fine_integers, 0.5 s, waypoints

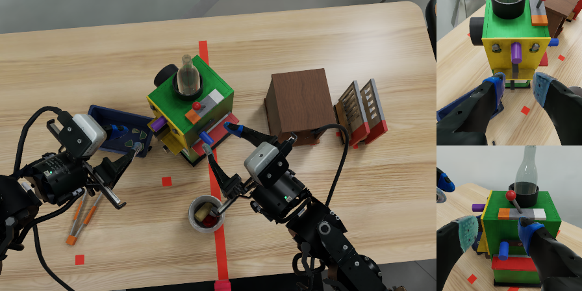R 315 -16 255, 77 63 -8, 63 -78 0, 39. L 329 119 240, 52 -69 -50, -80 -60 0, 28. Camera 149 0 813, 26 -3 -96, -10 -99 0
31545,-1587,25532,-19087,-6730,-17611,3874,32912,11925,23991,21427,-10671,12401,2823

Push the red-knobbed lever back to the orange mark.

31193,-2889,25642,-19186,-6568,-17850,3766,32907,11954,23987,21433,-10671,12399,2842
